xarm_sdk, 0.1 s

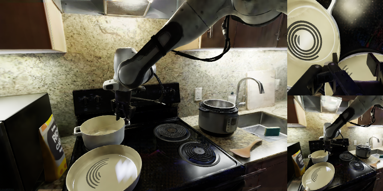R 624 239 236, 17 4 -99, -86 -48 -17, 53. Camera -4 434 534, 86 -44 -26, -46 -89 -3
arm.set_servo_cartesian([624.1, 239.1, 235.7, -170.4, -2.5, -61.5])
arm.set_gripper_position(513)

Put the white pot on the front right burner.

arm.set_servo_cartesian([637.6, 244.1, 232.6, -170.6, -0.1, -59.4])
arm.set_gripper_position(518)
